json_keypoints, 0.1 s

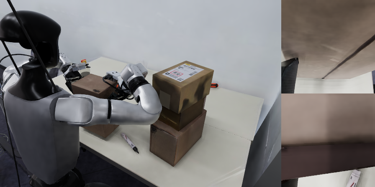R 233 -60 163, -16 58 -80, 98 0 -20, 65. L 231 102 158, -12 -78 -61, -98 -1 20, 66. Camera -273 -499 595, 73 46 -51, 53 -85 1
{"right": {"points": [252.5, -128.7, 258.9, 191.3, -59.6, 171.3, 274.7, -59.7, 154.2]}, "left": {"points": [244.9, 196.4, 231.2, 188.9, 102.1, 166.2, 273.2, 102.8, 149.4]}}

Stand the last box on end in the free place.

{"right": {"points": [253.8, -124.1, 252.2, 187.0, -53.5, 169.9, 270.0, -50.8, 149.3]}, "left": {"points": [246.0, 189.4, 225.1, 185.2, 93.4, 167.4, 268.6, 90.1, 148.6]}}
